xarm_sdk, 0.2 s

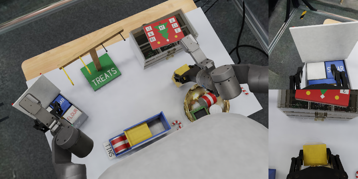R 326 -265 119, 49 5 -87, 12 -99 1, 52. L 395 227 143, 64 32 -70, 43 -90 -2, 67. Camera 123 31 1012, 24 -12 -96, -44 -90 0
right.set_servo_cartesian([325.5, -265.1, 119.0, 179.4, -29.4, 7.1])
right.set_gripper_position(610)
left.set_servo_cartesian([395.4, 227.0, 143.2, -178.7, -45.5, 24.7])
left.set_gripper_position(790)

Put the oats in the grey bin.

right.set_servo_cartesian([330.6, -227.4, 120.8, 179.8, -30.1, 10.4])
right.set_gripper_position(123)
left.set_servo_cartesian([387.9, 219.8, 161.3, -179.3, -45.2, 22.7])
left.set_gripper_position(801)
